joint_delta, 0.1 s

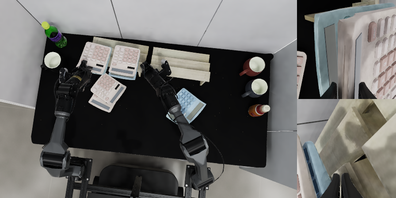R joints 28 122 -100 17 21 68, 514 10 131, 64 49 -59, -47 -35 -81, 0. L joints -4 96 -88 -10 48 -77, 460 255 193, 59 -16 -79, 78 -16 61, 15. Camera 192 -39 1394, 13 1 -99, 7 -100 0

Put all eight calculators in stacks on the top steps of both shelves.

R500506493494518504500 L498495485494480488485
